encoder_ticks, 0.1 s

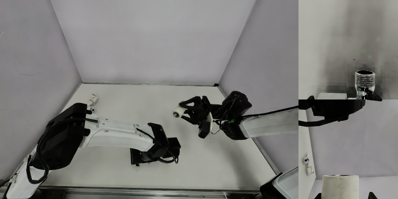R joints 25 92 32 72 -67 -80, 241 -114 249, -4 100 8, -2 -9 100, 48. L joints -74 133 100 -69 -24 -88, 174 40 22, 34 29 -89, 24 -95 -21, 62. Camera -91 4 590, 75 0 -66, 2 -100 2
2335,3089,2412,2865,1290,1135,48,1204,3561,3191,1266,1780,1045,62

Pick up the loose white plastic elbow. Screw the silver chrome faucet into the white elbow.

2335,3089,2412,2865,1290,1135,3,1204,3561,3191,1266,1780,1045,20
